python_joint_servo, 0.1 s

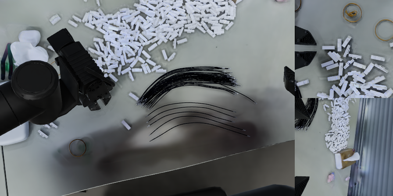R joints 25 -12 -32 -155 -3 71 41, 375 -338 213, 79 19 -58, 25 -97 2, 108. L joints -61 40 -88 -101 151 0 76, 394 115 33, 0 -1 -100, 45 -89 1, 14. Camera 151 29 842, 28 -4 -96, -15 -99 0
right.servo_j([0.442, -0.214, -0.551, -2.710, -0.050, 1.247, 0.717])
right.gripper.move(0.108)
left.servo_j([-1.061, 0.705, -1.530, -1.768, 2.633, 0.004, 1.332])
left.gripper.move(0.014)

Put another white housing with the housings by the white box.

left.servo_j([-1.063, 0.702, -1.531, -1.739, 2.636, 0.025, 1.318])
